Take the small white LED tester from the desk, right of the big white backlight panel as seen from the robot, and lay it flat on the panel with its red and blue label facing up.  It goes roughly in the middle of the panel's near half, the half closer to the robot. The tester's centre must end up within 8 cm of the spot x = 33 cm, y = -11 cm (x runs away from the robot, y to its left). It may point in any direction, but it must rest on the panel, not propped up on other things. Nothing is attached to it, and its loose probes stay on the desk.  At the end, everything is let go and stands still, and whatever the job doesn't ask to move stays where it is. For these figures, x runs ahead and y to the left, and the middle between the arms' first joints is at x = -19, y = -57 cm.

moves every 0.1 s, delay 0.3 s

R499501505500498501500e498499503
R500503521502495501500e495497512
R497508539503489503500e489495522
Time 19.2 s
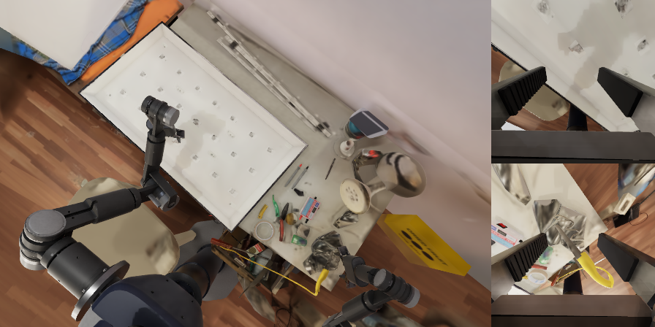C579 R584792206496600496516497401075e571768159 L419795331493599492600507505074e411769285

R492512554503483504500e484491532
R487515563503480503500e479488538
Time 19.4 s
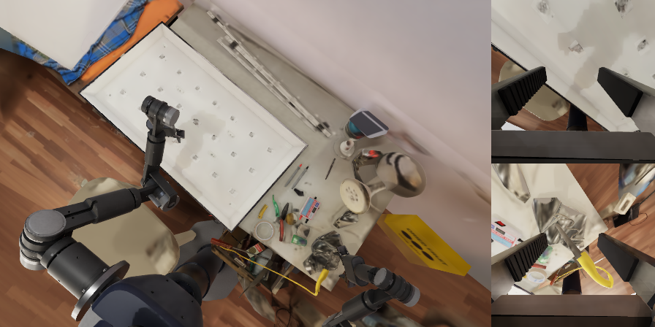C579 R584793208495600496519497402075e570767161 L419795331493599492600507505074e411769285

R481517567502476502500e475484542
R476518566501473501500e473481543
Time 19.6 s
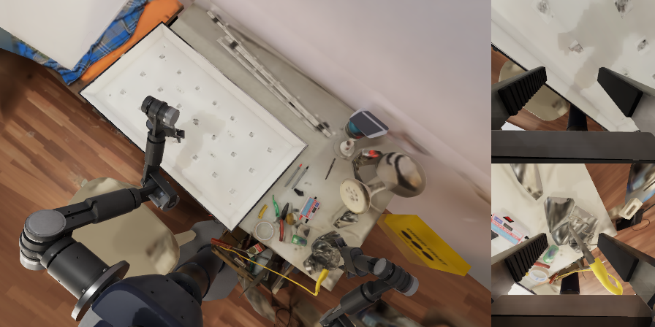C579 R583797220492600498533501406075e566766168 L419795331493599492600507505074e411769285

R473517562501473500500e472479540
R472515554500474498500e473479535
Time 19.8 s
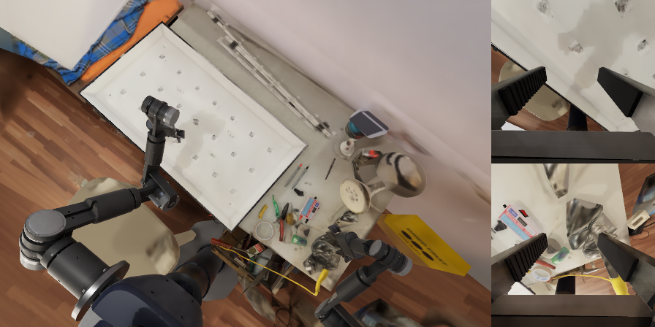C579 R581800230491600498546503411075e563764174 L419795331493599492600507505074e411769285

R474513543499477497500e475480530
R480508531499482498500e480484522
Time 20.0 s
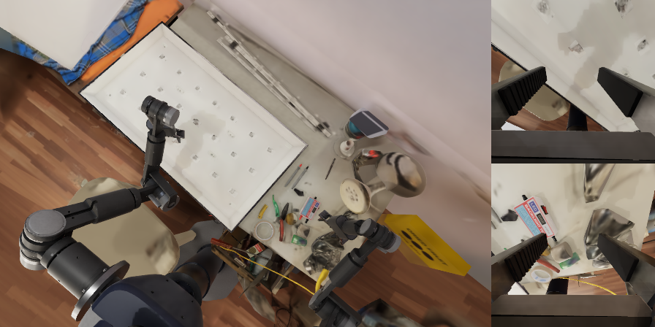C579 R576805244491600497563504423075e557760182 L419795331493599492600507505074e411769285

R488503519500489498500e488489513
R496500509500496499500e496496505
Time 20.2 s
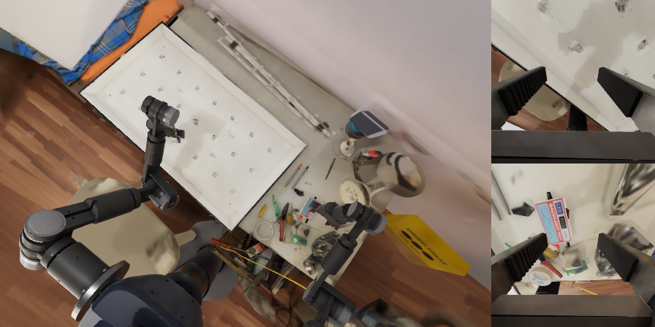C579 R569810256493600494580502440075e551756190 L419795331493599492600507505074e411769285

R501498503
R503497502
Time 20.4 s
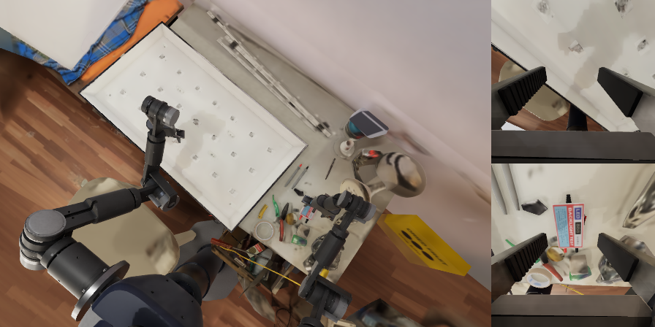C579 R566811260495600493585501447075e548754193 L419795331493599492600507505074e411769285

R503498502
R503498501
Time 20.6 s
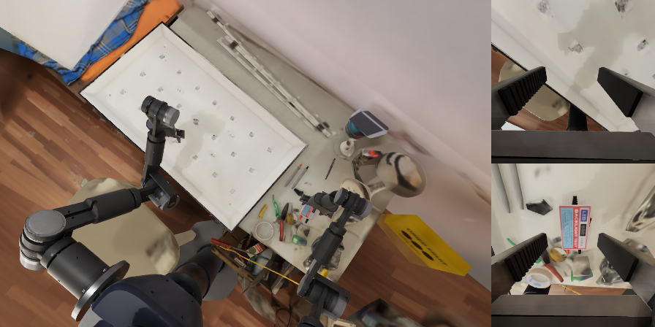C579 R565811260495600493586501448075e547753194 L419795331493599492600507505074e411769285

R503498501
R502499501
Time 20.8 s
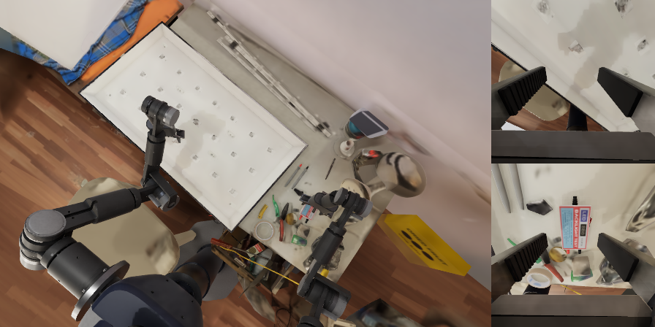C579 R566811261495600493585500448075e547753194 L419795331493599492600507505074e411769285

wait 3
R502506499
R502511499
R501513498501501500500
R500514498
R500515497
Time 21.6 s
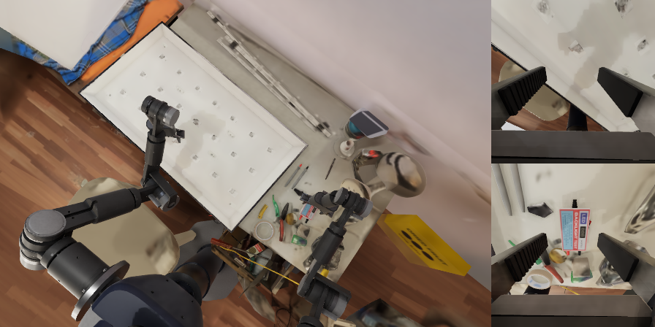C579 R566812261496600494585500448075e547753194 L419795331493599492600507505074e411769285

R500515498
R500515498
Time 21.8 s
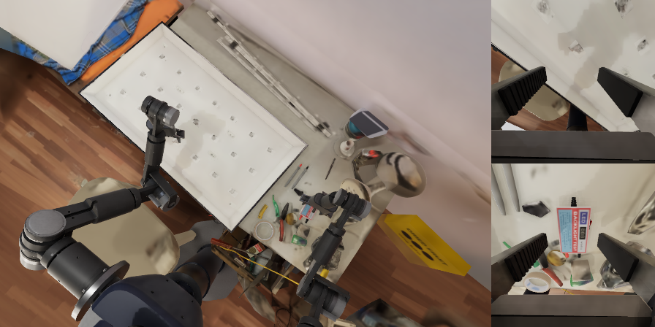C579 R566816260495600494585501448075e547755193 L419795331493599492600507505074e411769285

R499514498
R499513498
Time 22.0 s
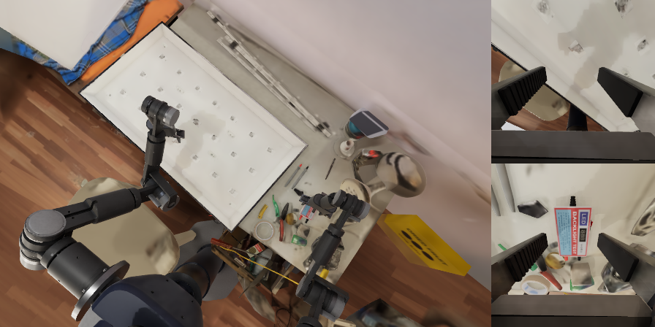C579 R566817261496600494585501447075e547756192 L419795331493599492600507505074e411769285

R499511499 Le495502503
R500508499 Le495502504
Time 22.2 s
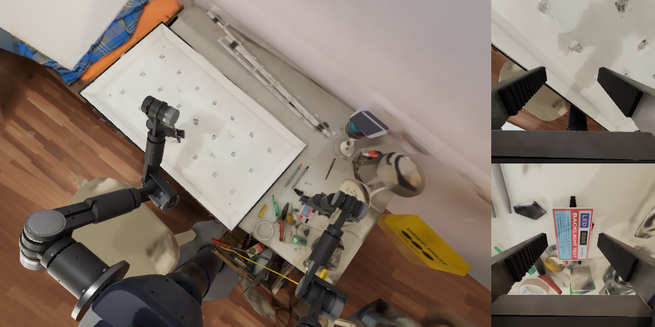C579 R566820261496600495585501447075e546757192 L419795331493599492600507505074e411769285

R500505499
R500502499500500499460
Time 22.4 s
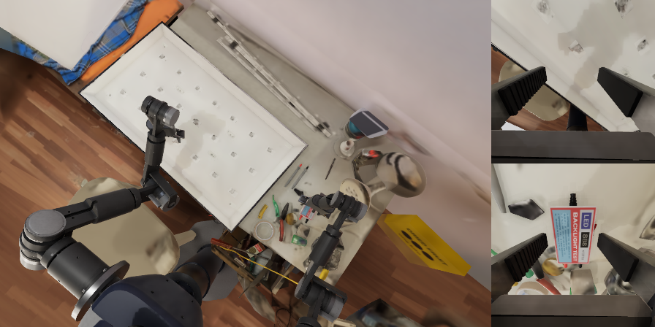C579 R566823261496600495585501447075e546759191 L419795330494600492600507505074e410769285

R500501500500500499460
R500501500500500500460
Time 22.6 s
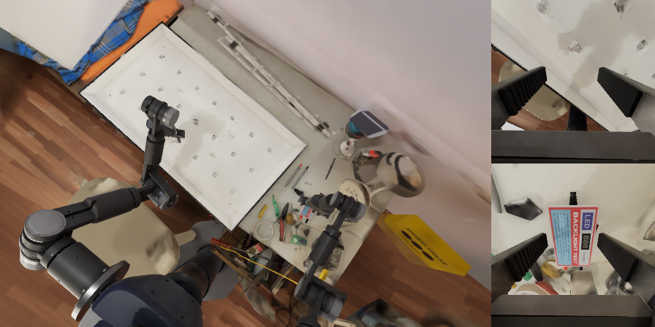C579 R566824260495600495585501447075e546759191 L419795331494600493600507505074e410769286

R502500500500501500460
R500499499500500500460
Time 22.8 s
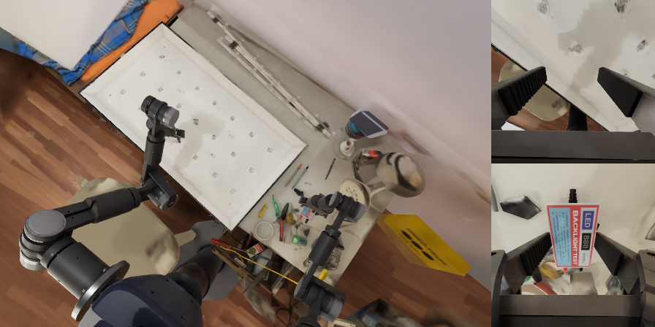C579 R566825260496600494585501447056e546759190 L419795331494600492600507505074e410769286

R500499500500500500460
R500492500 L506496497500498500500
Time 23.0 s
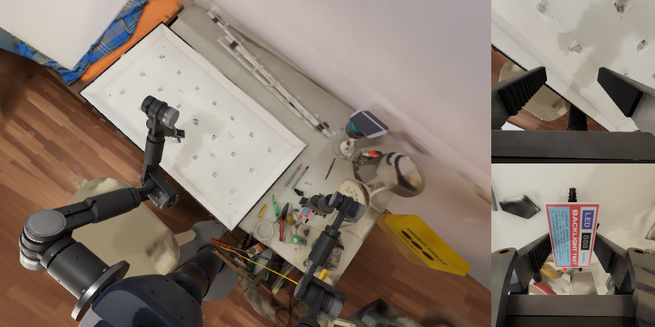C579 R566825260496600494585501447056e546759190 L419795331494600492600507505074e410769286

R500484500 L513492495500495499500
R499475502500503500490 L521487492499493498500
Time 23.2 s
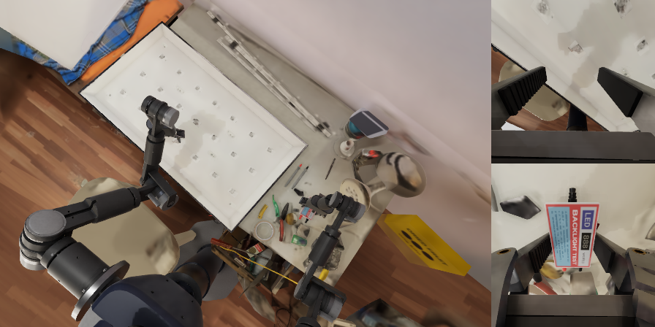C579 R566825260496600494585501447056e546759190 L419795331494600492600507505074e410769286

R496468503500505500490 L527482489499491498500
R490464507500510501490e502484510 L532479488499490498500
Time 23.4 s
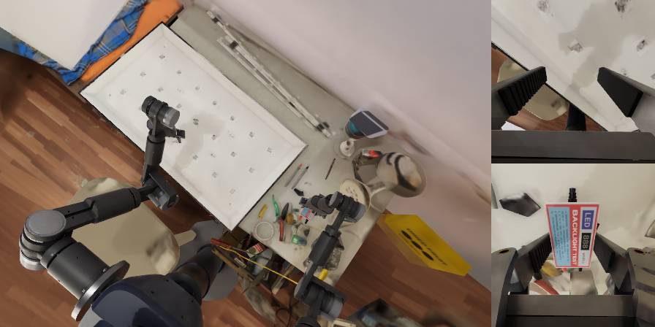C579 R566822259495600493585500447056e546758191 L421794330494600492599507509074e412768285

R484463510500514501490e498482513 L535478487499490498500
R480466513500515501490 L535478486499489498500e516483499
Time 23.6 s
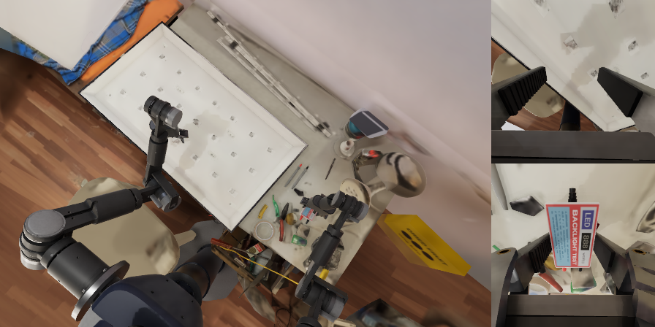C579 R565816259495600493583500444056e547756193 L426790327496600491598506516074e416765284

R475469515500517502490 L535477486499489497500
R472470516500517503490 L532478488499490498500
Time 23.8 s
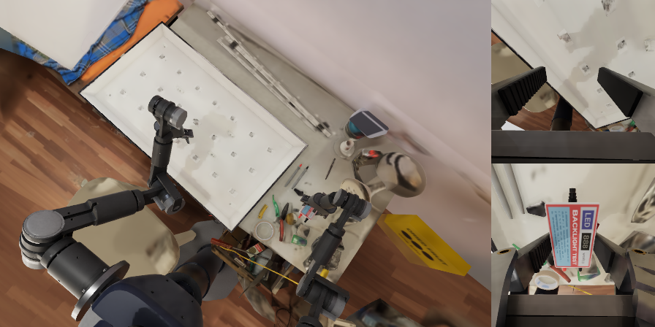C579 R563810261494600493577501437056e546753194 L431787325497599490597505523074e420762282

R471471516501516502490 L531478489499489498500
R471472516501516502490 L532478488499489498500
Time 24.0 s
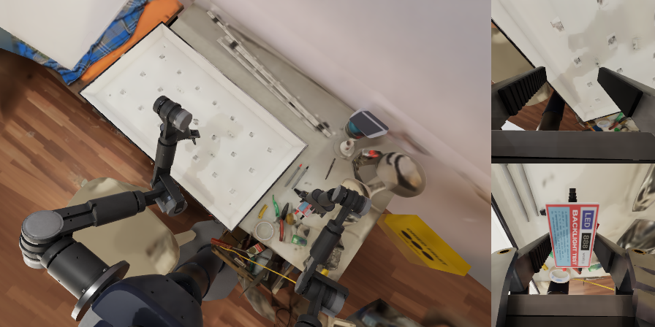C579 R557801264492599494566501425056e543749199 L440781321501599488594503535074e423758282

R470473517500517502490e490481512 L533478488499490498500
R469473517500517503490e491479511 L532478488500490498500
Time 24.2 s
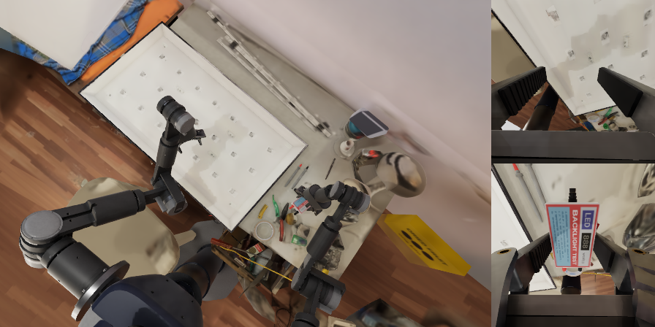C579 R553797267490599495558502418056e541746201 L445778319503599488591503541074e424756283

R473473515500516502490 L531477488500490498500
R471473516500517502490 L532477488499490498500
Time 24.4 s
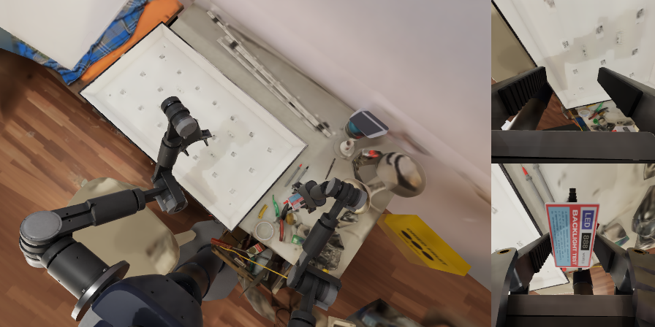C579 R545789271487599497542503409056e537742204 L454772315506599486586502551074e426752285

R469473517500517502490 L532478488499489498500
R468474516500517502490e490479508 L532478488500489499500
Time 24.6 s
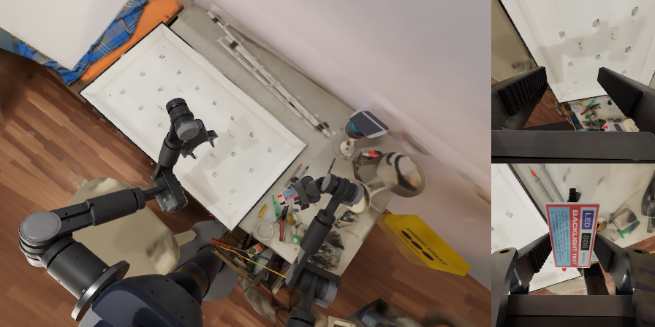C579 R541785273486599498533503406056e535739206 L459769313508599486583501556074e427749286

R468473516500516502490e493479507 L531477488500490499500
R473474515499516501490 L532477488499490498500
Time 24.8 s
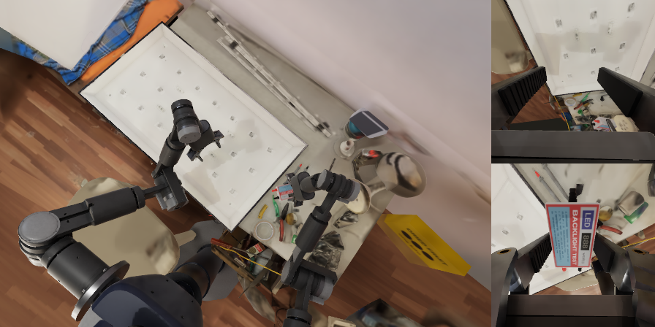C579 R534778278484599500516503401056e531734209 L468763309511598486576501565074e428745288

R471474516500517502490 L531478489499489498500
R469474516500517503490 L531478488500489498500
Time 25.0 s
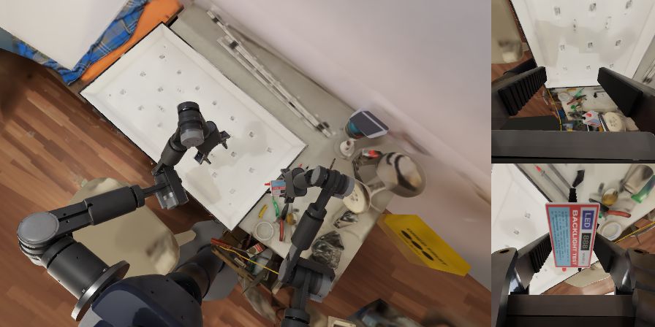C579 R527773281483598502503502400056e528729211 L475758306513598487570501572074e429741290

R468474516500516503490e496476504 L531477488500489498500
R472476514500516502490 L529479489500490499500e503475508
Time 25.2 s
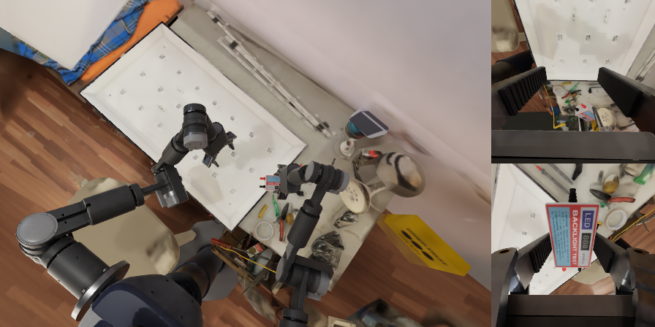C579 R521768284482598504488502401056e525725213 L482754304516598486563500578074e431736291

R480479512500517500490 L526481491500491499500
R483484509500514500490 L519485494500494499500
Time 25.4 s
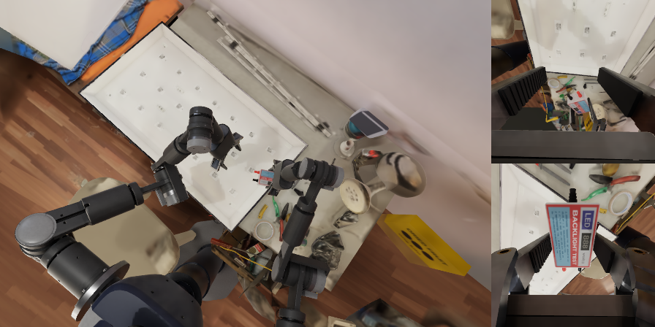C579 R514762288479598506475501403056e524720214 L489749301519597488556500583074e432731292

R488488506500510500490 L514489495500496499500
R495494503500505500490 L507494498
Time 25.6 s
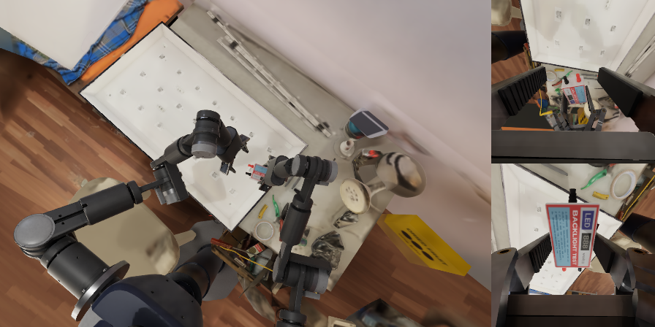C579 R510759290479598508465500406056e524717214 L494746299520597488551500586074e432728293

R500498501
hold
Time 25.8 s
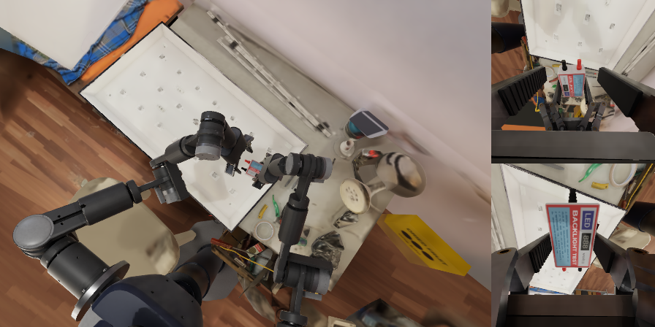C579 R507756292480597510456500410056e524714214 L498743298521597489547500588074e433724293

hold
hold
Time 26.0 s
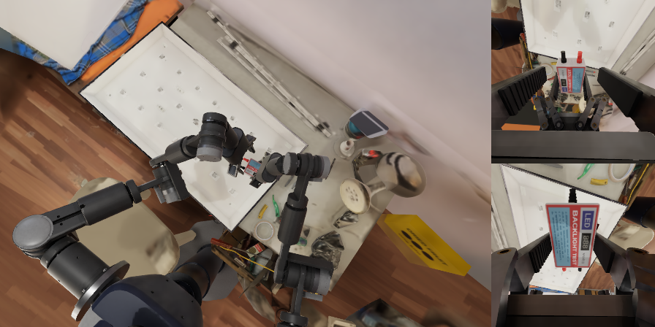C579 R506755292480597510453500411056e524713214 L499742297522597489546499589074e433723293

hold
R499495501
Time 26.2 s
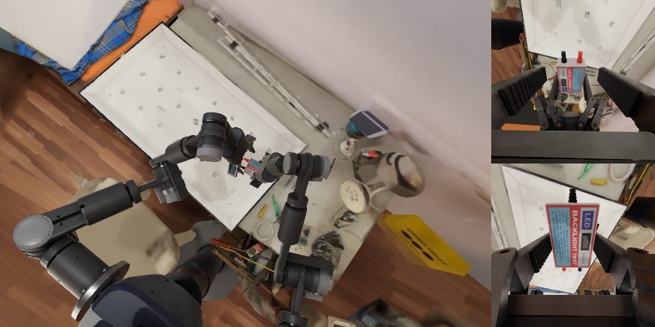C579 R506755292480597510453500412056e524713214 L499742297522597489546499589074e433723293

R499489503
R499484503501500499490
R498482502
R497482503
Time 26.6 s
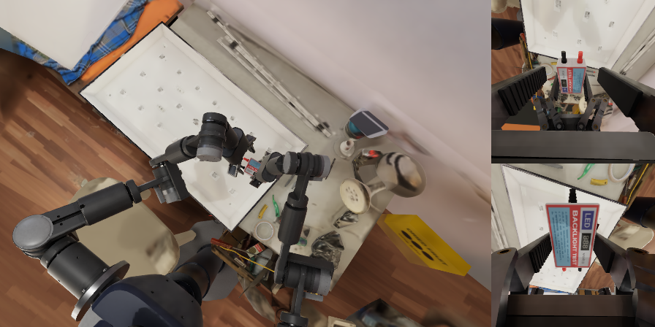C579 R506754293480597510454500411056e524711214 L499742297522597489546499589074e433723293

R498483502
R499488501
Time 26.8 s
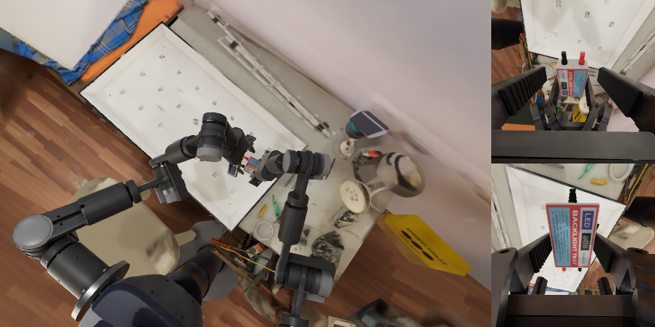C579 R505750293481598511453501411056e524708214 L499742297522597489546499589074e433723293

R499492501
R500496500e505494498
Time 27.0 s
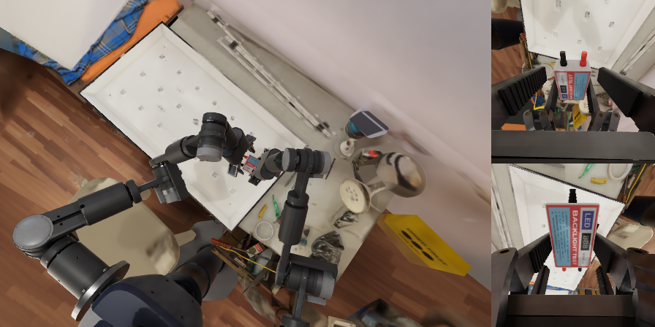C579 R505746294481598511454501411056e524703214 L499742297522597489546499589074e433723293

Re505498499
R502500500
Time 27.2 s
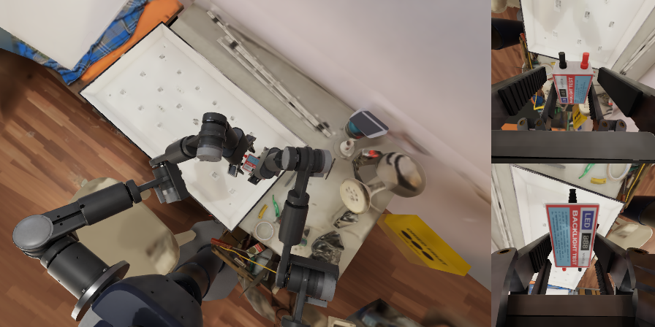C579 R504744294481598511454501411056e524701214 L499742297522597489546499589074e433723293

hold
hold
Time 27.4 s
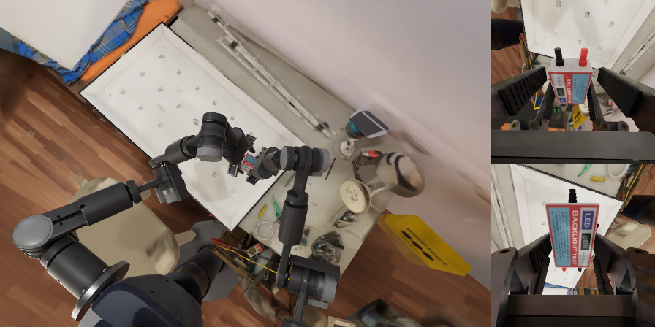C579 R503744294481598511454501411056e524700214 L499742297522597489546499589074e433723293

hold
L500500500500500500460
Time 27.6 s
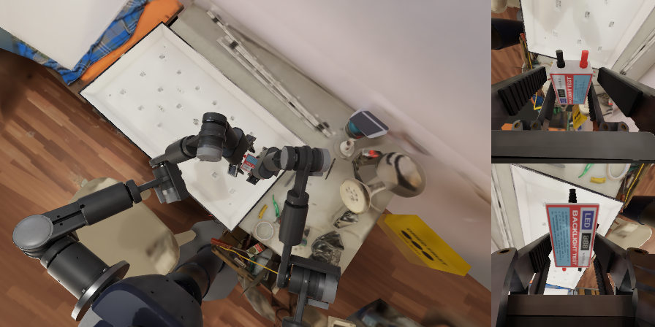C579 R504744294481598511454501411056e524699214 L499742297522597489546499589074e433723293

L500501500500500500460
L500500500500499500460
L500500500500500500460
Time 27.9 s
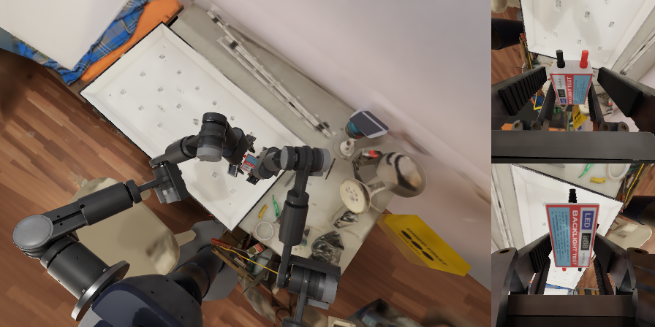C579 R504744294481598511454501411056e524699214 L499742297522597489546499589063e433723293

L500500500500500500460
L500500500500500500460
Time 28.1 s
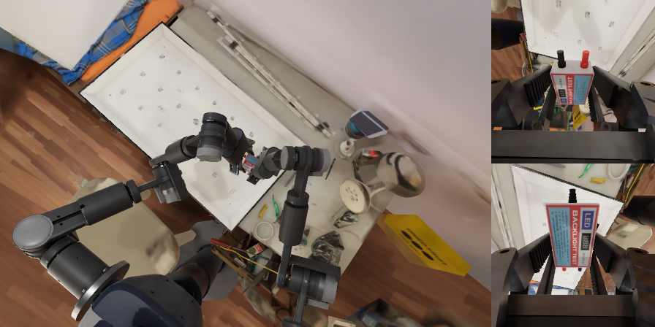C579 R504744294481598511454501411056e524699214 L499742297522597489546499589056e433723293

hold
hold
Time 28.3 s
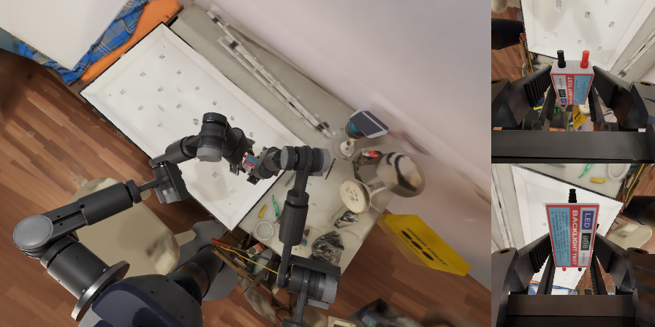C579 R504744294481598511454501411056e524699214 L499742297522597489546499589056e433723293

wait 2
R500500500500500500520
R500500500500499500520
R500500500501499500519
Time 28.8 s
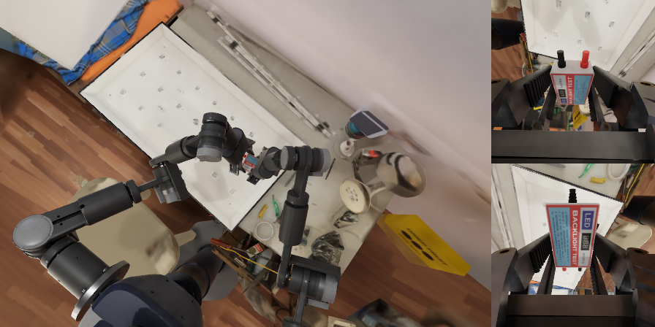C579 R504744294481598511454501411056e524699214 L499742297522597489546499589056e433723293

R500500500500500500507
hold
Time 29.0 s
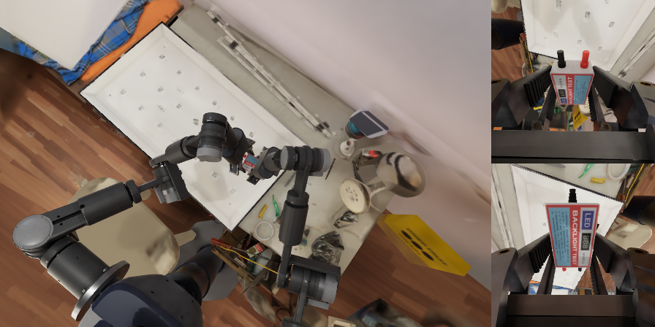C579 R504744294481598511454501411067e524699214 L499742297522597489546499589056e433723293

hold
hold
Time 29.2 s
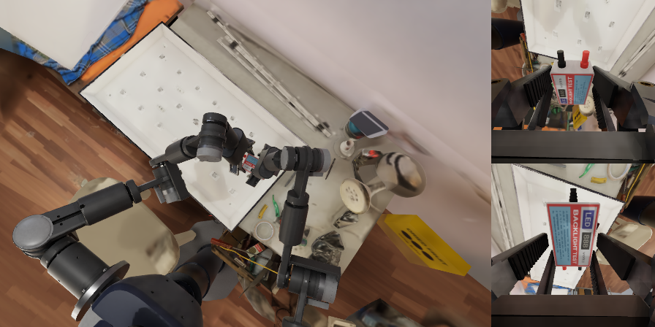C579 R504744294481597511454501411073e524699214 L499742297522597489546499589056e433723293

R504490498
R507480496
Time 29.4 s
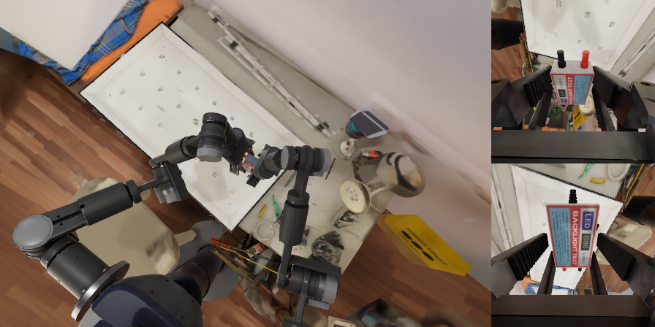C579 R504744294481598511454501411073e524699214 L499742297522597489546499589056e433723293

R517475492
R525474488
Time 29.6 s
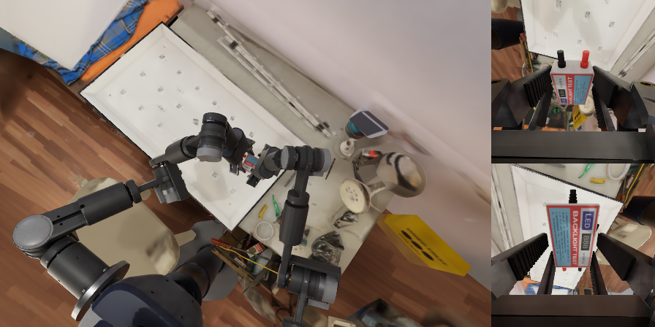C579 R504743294481598511454501411073e525698214 L499742297522597489546499589056e433723293

R517485494
R506495500
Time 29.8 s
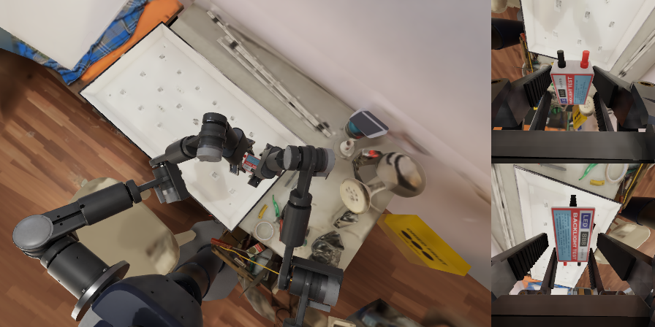C579 R507738292481598510455500411073e526695213 L499742297522597489546499589056e433723293

Re505498498
Re505499499
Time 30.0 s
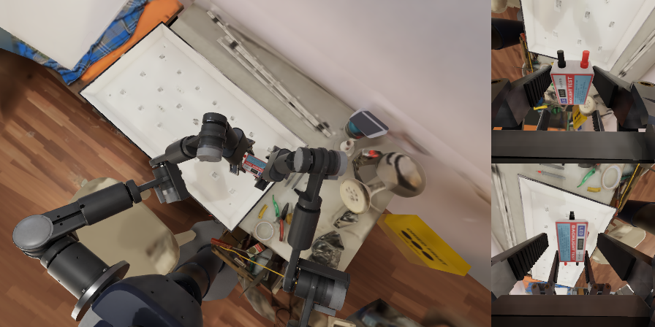C579 R511734290481598510454501411073e528694213 L499742297522597489546499589056e433723293

hold
hold
